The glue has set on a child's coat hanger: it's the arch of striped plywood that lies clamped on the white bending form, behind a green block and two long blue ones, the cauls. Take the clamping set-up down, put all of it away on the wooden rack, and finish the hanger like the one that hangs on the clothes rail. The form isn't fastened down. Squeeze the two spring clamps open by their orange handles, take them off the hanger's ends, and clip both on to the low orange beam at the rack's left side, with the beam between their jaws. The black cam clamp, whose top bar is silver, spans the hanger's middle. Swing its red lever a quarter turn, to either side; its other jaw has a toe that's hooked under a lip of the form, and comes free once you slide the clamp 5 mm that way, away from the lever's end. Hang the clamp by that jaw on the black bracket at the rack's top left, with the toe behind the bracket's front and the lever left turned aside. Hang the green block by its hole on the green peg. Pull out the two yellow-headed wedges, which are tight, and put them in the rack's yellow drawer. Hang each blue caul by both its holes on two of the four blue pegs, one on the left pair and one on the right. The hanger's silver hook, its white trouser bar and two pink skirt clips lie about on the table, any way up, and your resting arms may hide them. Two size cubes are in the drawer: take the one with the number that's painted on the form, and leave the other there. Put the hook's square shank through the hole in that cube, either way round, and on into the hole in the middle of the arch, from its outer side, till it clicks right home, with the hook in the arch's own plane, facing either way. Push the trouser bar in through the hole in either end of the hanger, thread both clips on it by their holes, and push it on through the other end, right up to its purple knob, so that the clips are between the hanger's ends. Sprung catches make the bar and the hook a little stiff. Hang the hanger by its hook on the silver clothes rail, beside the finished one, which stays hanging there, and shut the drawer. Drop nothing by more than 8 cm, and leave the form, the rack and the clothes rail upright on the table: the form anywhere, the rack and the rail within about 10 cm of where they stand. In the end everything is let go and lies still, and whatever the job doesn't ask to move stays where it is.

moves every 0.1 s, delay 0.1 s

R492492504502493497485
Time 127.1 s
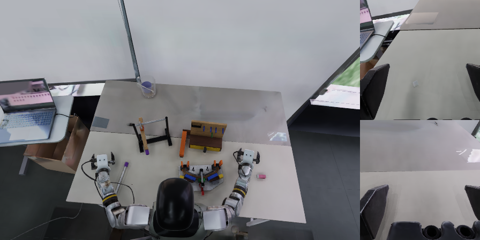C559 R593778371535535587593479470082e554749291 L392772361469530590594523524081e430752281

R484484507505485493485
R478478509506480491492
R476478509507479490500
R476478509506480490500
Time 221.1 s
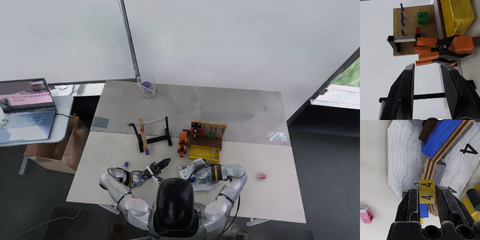C559 R522772329517599501479502598016e552715317 L483760350581500558494600507026e426719314

R503510490501508500490
R502507492501506500490
R501506494501505500490
R501506495501505500490
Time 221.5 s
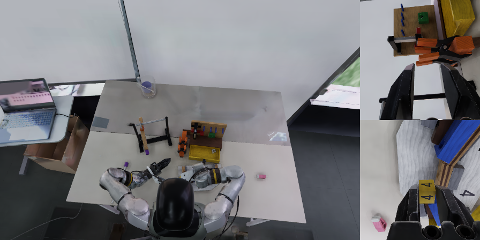C559 R523776325518598499488503599016e552720317 L483760350581500558494600507026e426719314

R500505496501505501490
R500505495501505501490
R501504496501504500490
R501502496
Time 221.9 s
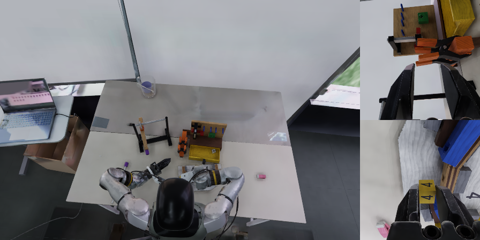C559 R523777325516599499491502600016e551721317 L483760350581500558494600507026e426719314

R501501497e498493503
R501500496
R501501495
R501501496e503504498
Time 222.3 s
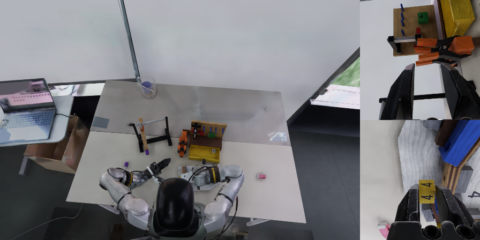C559 R524777324518598500493502600016e551718318 L483760350581500558494600507026e426719314

Re503506497
Re504506497
Re504506497
R499504501
R498508502501500500490
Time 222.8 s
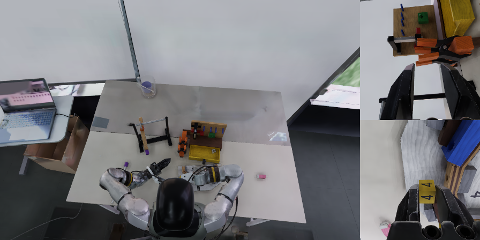C559 R523778324518598500493501600016e550719318 L483760350581501558494600507026e426719314

R498510502
R499509502
R500509502
R500509501
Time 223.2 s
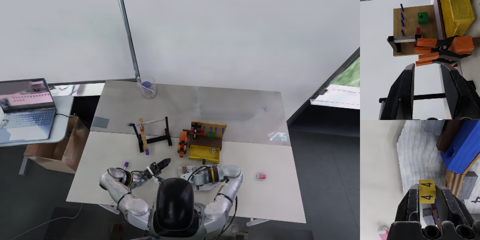C559 R523781324518598500494501600016e550720318 L483760350581501558494600507026e426719314

R500509501
R500506501
R501503500e499497501
Re499496501
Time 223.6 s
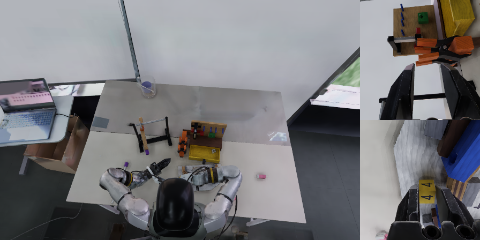C559 R523783326518598502493499600016e549721318 L483760350581501558494600507026e426719314

R501501497
R501501499
hold
hold
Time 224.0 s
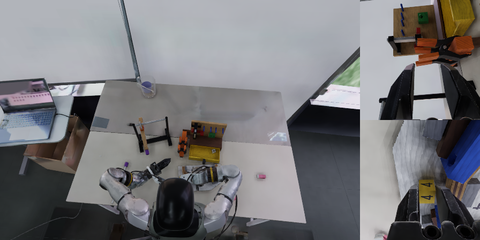C559 R523783325518598501493501600016e549721319 L483760350581501558494600507026e426719314

hold
hold
R501500500 L488500501
R502500500 L475500501
R502500500501500500514 L466500501
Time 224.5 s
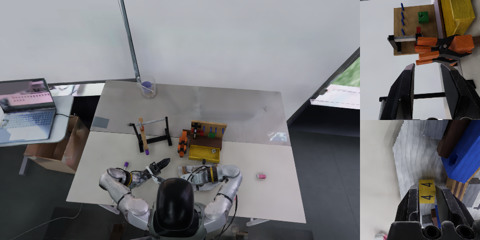C559 R523783325518598501494501600016e549720319 L480760351581500558495600507026e425718313

R501500500501499500514 L465501501
R500500499500499500511 L478501501
L489501500
L496500500
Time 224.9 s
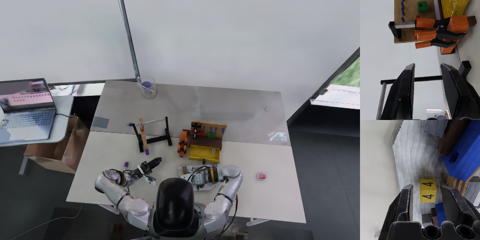C559 R523783325518598501493500600028e550720318 L472760351582500558495600507026e423716310

L497500500
R500488500 L497500500
R499476500 L497500501
R496475497497492501500
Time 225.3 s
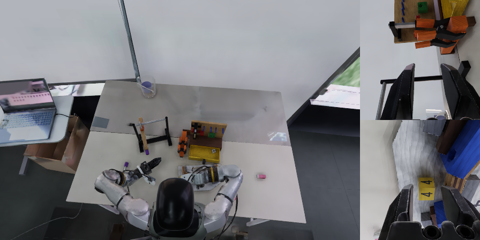C559 R523779326518598502492499600028e549717319 L471760351582500558495600507026e423716310

R493481493494484502500e498463503 Le497502496
R492490491492479502500e497464501 Le497502496
R492497486489478502500
R493500486489478502500 L502499501
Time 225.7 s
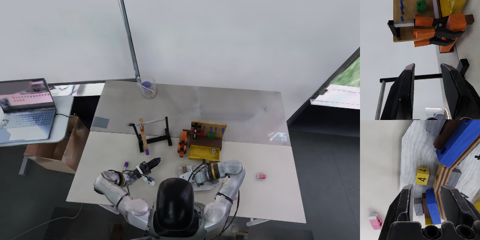C559 R521773324516599499472505596028e549706320 L471760351581500558495600507026e422717309

R493498491492477502500
R492497492492477502492
R492497492492477502492
R492497493493477502500
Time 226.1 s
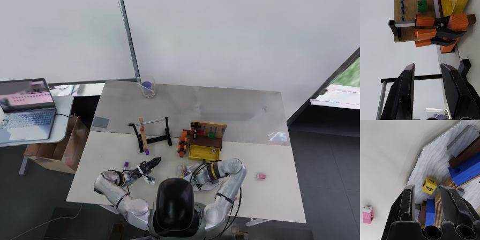C559 R517772320513599492444514581021e548701319 L471760351581500558495600507026e422717309

R492497494493477502500
R492498495493477502500
R492498495493477502500
R492499495493477502500
